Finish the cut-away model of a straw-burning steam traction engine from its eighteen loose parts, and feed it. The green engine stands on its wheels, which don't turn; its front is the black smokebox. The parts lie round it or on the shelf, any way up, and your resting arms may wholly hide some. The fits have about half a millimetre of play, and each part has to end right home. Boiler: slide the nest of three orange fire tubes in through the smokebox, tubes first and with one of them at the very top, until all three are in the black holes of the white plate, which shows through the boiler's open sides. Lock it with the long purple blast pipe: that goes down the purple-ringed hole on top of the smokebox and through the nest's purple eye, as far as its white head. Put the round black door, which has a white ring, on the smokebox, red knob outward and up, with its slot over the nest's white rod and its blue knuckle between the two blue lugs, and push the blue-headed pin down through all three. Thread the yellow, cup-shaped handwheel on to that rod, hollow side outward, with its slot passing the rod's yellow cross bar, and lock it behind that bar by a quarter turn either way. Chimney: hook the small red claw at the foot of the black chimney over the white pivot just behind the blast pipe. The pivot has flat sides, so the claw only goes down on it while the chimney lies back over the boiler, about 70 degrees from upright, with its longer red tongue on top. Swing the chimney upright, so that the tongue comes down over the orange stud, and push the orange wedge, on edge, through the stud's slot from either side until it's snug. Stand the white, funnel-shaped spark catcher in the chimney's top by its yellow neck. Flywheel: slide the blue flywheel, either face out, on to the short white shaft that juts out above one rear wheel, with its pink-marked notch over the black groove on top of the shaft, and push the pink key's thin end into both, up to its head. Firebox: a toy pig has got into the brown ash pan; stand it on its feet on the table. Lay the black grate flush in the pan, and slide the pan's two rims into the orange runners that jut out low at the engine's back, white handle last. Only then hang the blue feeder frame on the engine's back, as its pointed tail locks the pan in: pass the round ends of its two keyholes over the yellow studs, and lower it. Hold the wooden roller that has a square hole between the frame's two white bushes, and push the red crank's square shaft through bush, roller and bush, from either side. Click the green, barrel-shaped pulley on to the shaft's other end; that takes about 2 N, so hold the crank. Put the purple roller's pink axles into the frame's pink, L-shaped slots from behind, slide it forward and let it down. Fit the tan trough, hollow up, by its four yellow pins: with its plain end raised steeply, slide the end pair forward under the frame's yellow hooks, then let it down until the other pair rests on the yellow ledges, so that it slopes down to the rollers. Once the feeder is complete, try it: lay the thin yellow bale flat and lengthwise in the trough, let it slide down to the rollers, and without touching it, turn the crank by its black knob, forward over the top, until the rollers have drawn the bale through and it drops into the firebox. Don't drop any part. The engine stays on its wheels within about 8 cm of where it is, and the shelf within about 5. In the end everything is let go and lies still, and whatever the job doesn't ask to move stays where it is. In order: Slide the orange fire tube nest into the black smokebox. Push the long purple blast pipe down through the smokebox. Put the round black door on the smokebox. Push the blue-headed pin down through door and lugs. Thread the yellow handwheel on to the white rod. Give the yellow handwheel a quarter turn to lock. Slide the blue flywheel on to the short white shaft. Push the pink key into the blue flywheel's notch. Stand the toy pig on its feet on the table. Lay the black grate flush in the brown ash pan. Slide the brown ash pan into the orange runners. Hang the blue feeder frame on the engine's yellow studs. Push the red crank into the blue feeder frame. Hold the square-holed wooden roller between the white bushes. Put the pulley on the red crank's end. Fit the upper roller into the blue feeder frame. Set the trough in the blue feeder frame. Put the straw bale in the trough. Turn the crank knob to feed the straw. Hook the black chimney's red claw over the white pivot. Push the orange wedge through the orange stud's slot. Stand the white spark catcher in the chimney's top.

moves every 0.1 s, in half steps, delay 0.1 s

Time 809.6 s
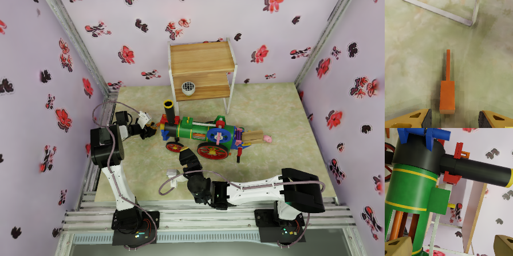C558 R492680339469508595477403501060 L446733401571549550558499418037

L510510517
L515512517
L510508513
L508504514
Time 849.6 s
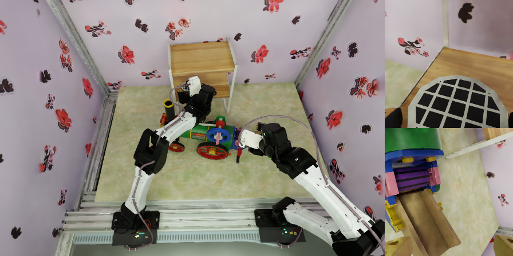C558 R560680357485562577529428563061 L492684425463524590593500538080

hold
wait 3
L499500498
L497502499
hold
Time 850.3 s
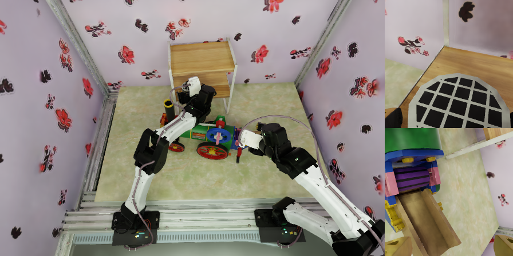C558 R560680357485562577529428563061 L492685425463524590593500538080

hold
L500496500
L500494500
L500494500
L500494500
L500494500
L500496500
L500496500
L500496500
L500496500
L500496500
L500496500
L500496500
L500496500
L500496500
L500496500
L500496500
L501496502
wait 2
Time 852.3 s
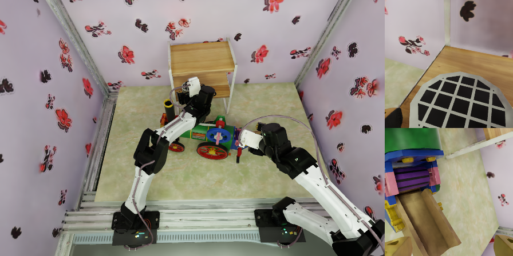C558 R560680357485562577529428563061 L491685425463524590592499538080

hold
hold
hold
L500496500
L500490500
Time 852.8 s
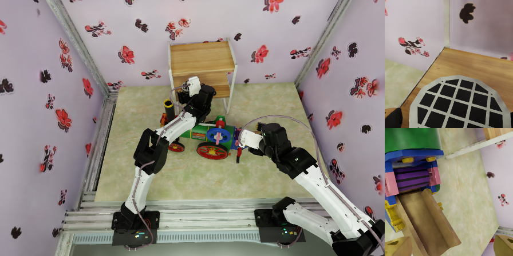C558 R560680357485562577529428563061 L492684425463523590592499538080

L498490501
L498496501
L497500502
L498500504
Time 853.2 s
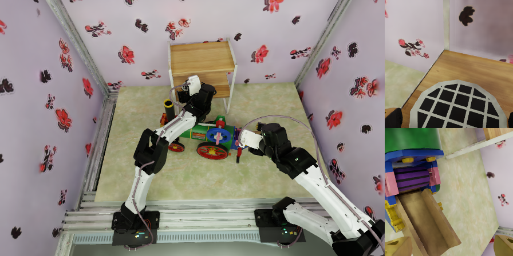C558 R560680357485562577529428563061 L492683425463523590592499538080

L498500504
L498500504
L498500504
L498500504
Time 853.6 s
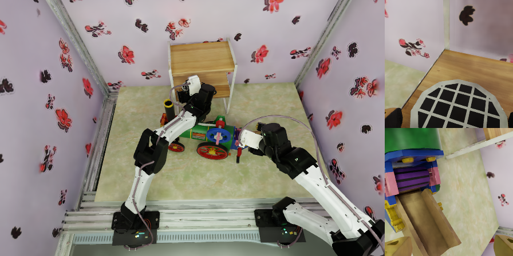C558 R560680357485562577529428563061 L492683425463524590592499538080

L498500504
L498498504
L498500504
L498500504
hold
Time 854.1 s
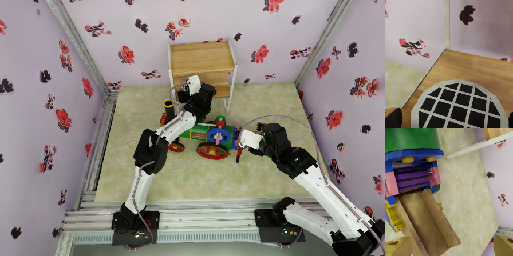C558 R560680357485562577529428563061 L491683425462524590592500539080

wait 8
L500500500
hold
hold
hold
L506502499500502500500
L512506497
L511506496
L514506496
L514508496498504501500
L514508496
L514508496
L514508496
L514508496
L514508496
L511508496
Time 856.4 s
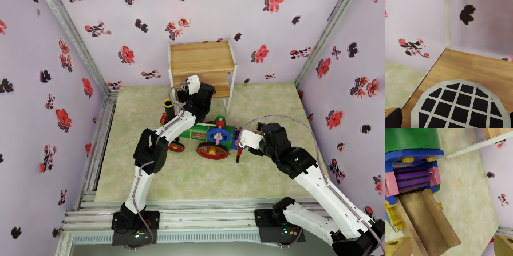C558 R560680357485562577529428563061 L491683426463524590592500538080

L508508498
L505508497
L505506497
L502506496
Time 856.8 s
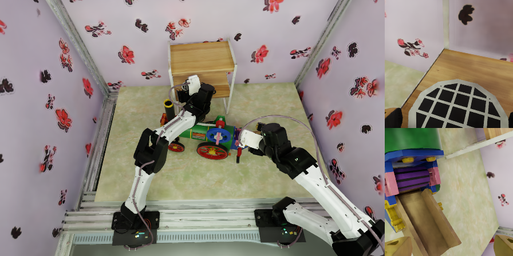C558 R560680357485562577529428563061 L492683426464524590593500537080

L502506496
L502506496
L501506497
L501508497
L499506498
L497506499
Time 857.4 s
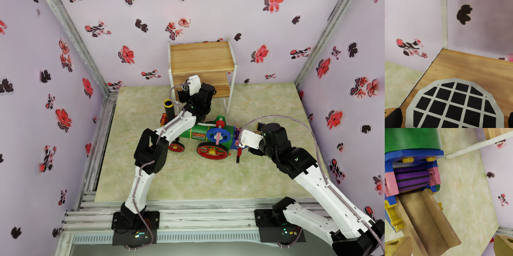C558 R560680357485562577529428563061 L492684426464524590593500537080

L499506498
L499506498
L499506498
L499506498
L497506499
L497506499
L497506499
L497504499
L497504499
L497504499
L497504499
L499502498500498500495
L497502499500498500495
L497502499500498500490
L497500499500498500490
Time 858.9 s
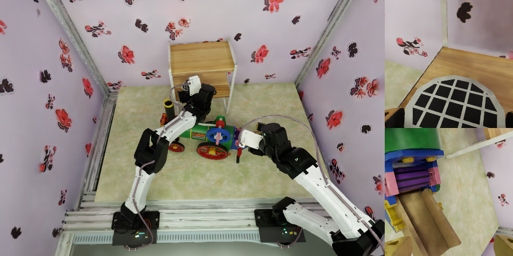C558 R560680357485562577529428563061 L492684426464524590593501537074

L499498498500498500490
L499498498502500499490
L499498498502500499490
L499498498502500499495
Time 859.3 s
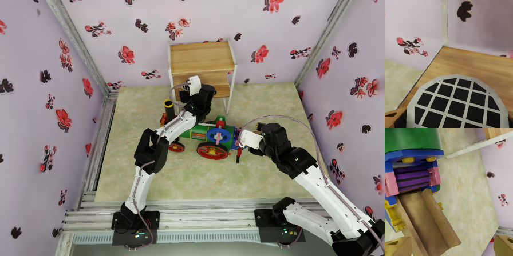C558 R560680357485562577529428563061 L492684425464525590593501537066

L499498498502500499495
L499498498502500499495
L500498500500500500505
hold
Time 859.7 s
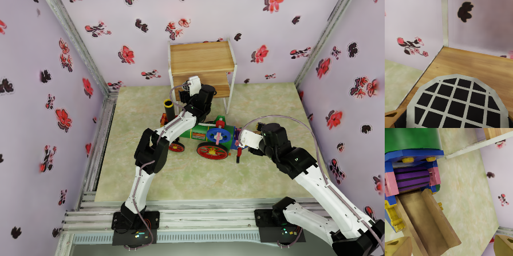C558 R560680357485562577529428563061 L492684425463524590593500538066

hold
L501496495
L502494492500500500500
L504488486
L506484483
L506484483
L505484485
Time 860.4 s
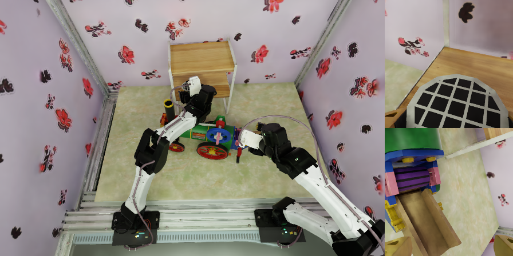C558 R560680357485562577529428563061 L492684425462523590592500539066

L505484485
L505484488
L505484488
L505484488
L505484488
L502484492
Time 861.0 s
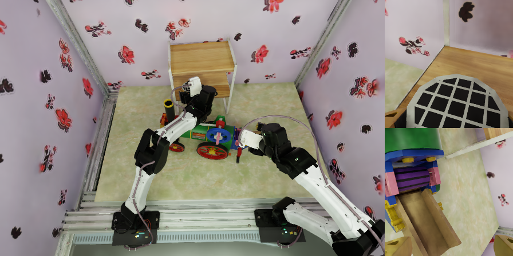C558 R560680357485562577529428563061 L493684424463524590592501538066

L500484496
L499484498
L497486499
L498486501
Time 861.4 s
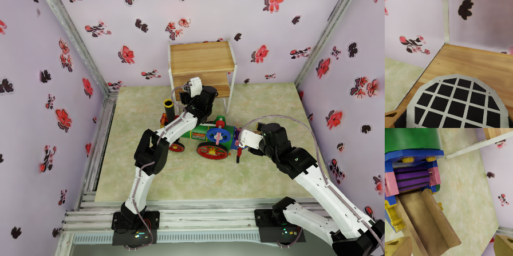C558 R560680357485562577529428563061 L493684423463525589592503538066

L499486503
L499486503
L499486503
L499486503
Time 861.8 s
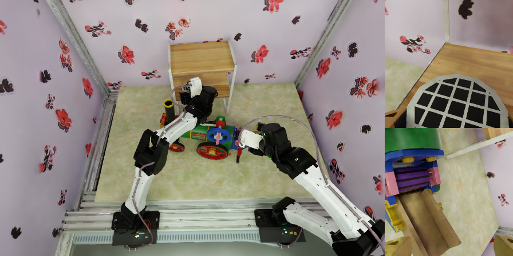C558 R560680357485562577529428563061 L493684423463525589593503538066

L499488503
L499492503
L499492503
L500494504
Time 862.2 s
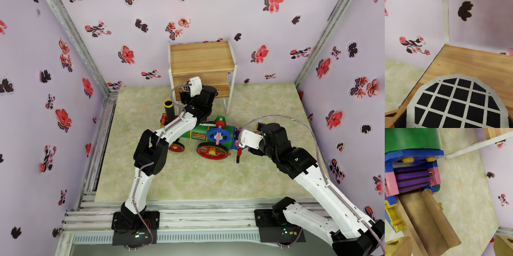C558 R560680357485562577529428563061 L493683423463525590593502537066

L500494504
L499494503
L499494503
L501494502
L501496502
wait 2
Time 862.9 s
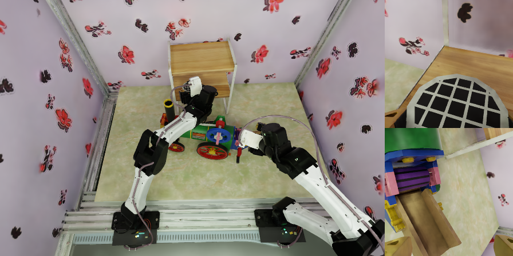C558 R560680357485562577529428563061 L493683423463524590593501538066

hold
hold
R501516474487496510500 L505492485497500502500
R500532449476490519500 L512486470493502504500
R511538431472490528500 L523462456495510503500
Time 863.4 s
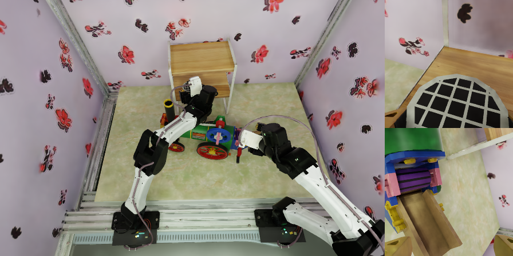C558 R560681355481563575529430566061 L493682423464524590593501537066

R523538424470494532500 L533442446496518500500
R524534426471496533500 L537436445496524500500
R520532432472496535500 L535446442492530502500
R519534438472496535500 L534466443487536510500
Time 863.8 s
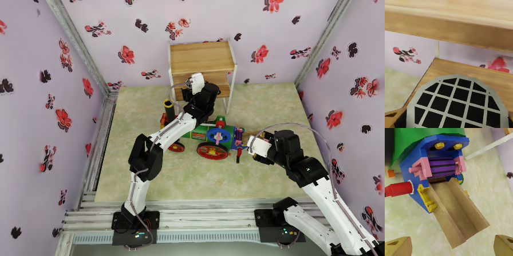C558 R565684346472566569538441572061 L498666415474521594596493528066

R515532447474496534500 L530488448485534514500
R516530460475496533500 L533488446483538515500
R519530473478496534500 L535484445485544514500
R511524480481494527500 L530496452485538514500
